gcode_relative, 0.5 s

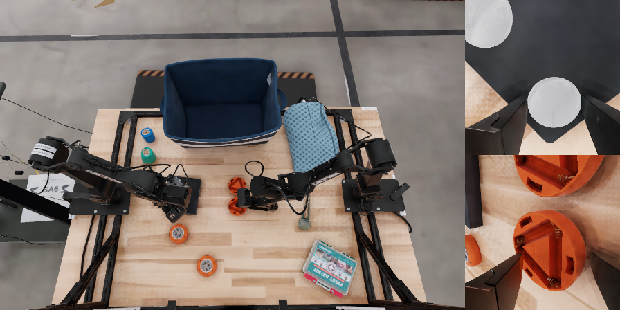R -39 -26 30, -6 67 -74, 6 -73 -68, 52. L -26 243 36, 8 -10 -99, -75 -67 1, 40. Camera -301 9 1037, 42 0 -91, -1 -100 -1

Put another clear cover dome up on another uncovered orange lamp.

T1 G91 G1 X6.2 Y-64.5 Z47.2 A10.4 B1.0 C0.0 S54.0
T2 G91 G1 X-62.4 Y-41.3 Z23.0 A0.3 B-0.6 C-21.5 S29.4
